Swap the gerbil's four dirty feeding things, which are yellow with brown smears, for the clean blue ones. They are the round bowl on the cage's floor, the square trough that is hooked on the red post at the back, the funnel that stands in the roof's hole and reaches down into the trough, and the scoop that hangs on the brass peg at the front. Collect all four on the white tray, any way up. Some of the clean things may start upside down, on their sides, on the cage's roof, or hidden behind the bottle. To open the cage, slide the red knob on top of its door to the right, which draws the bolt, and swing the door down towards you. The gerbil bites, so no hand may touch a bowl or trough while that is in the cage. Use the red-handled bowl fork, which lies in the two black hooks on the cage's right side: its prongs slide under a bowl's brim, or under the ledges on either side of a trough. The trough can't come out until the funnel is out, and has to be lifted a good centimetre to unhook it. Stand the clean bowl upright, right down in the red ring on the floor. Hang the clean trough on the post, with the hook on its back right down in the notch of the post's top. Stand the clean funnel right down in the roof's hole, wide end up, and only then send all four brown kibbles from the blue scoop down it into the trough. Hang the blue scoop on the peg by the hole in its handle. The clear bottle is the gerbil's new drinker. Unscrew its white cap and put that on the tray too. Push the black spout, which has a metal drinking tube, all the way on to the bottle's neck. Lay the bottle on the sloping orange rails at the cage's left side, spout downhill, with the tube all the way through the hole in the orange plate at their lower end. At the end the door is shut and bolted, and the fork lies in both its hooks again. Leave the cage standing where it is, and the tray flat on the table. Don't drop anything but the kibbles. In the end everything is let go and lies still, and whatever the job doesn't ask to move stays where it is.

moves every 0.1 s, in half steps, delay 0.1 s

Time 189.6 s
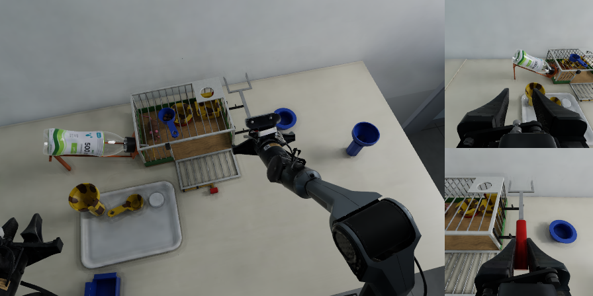C561 R524687364480558579597500525018 L405653292483545588598501519040

R502474502
R502474502
R501474504
R501474504
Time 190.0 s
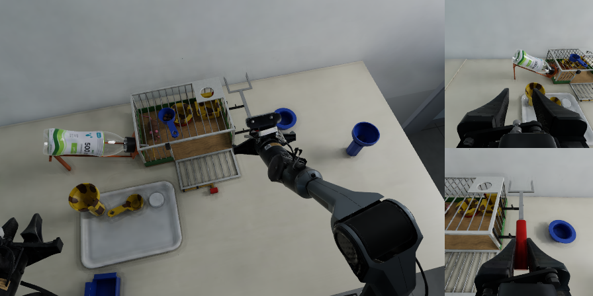C561 R524687364480558579597500525018 L405653292483545588598501519040

R501478504
R500486502
R500492502
R500496502
